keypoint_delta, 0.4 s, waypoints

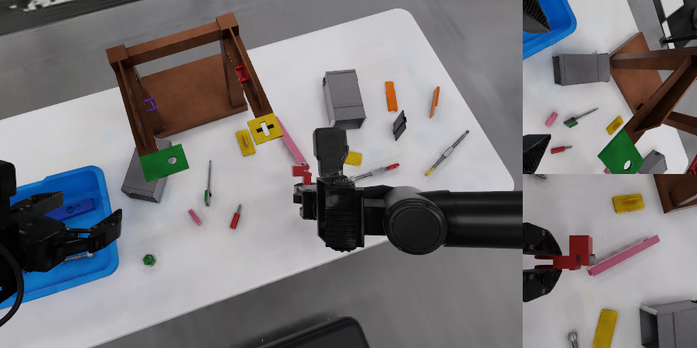R 96 738 241, -8 89 45, 100 6 7, 15. L -272 595 171, 26 75 61, 95 -9 -29, 104. Camera 817, 0 94 35, 100 0 0

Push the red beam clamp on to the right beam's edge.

R454494492485427579455426582 L568576564546434494578423561
